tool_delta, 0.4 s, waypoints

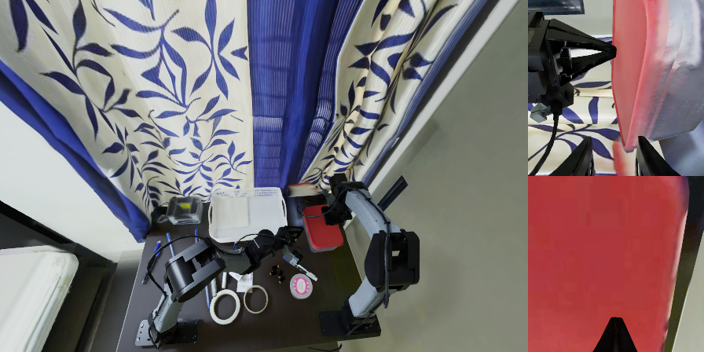R 275 789 391, -1 100 4, 99 0 15, 0. L 139 779 347, 86 15 48, -14 99 -6, 29. Camera 901, 0 78 63, 100 0 0

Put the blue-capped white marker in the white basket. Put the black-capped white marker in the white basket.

R481471440502495483500 L488507424485471464501
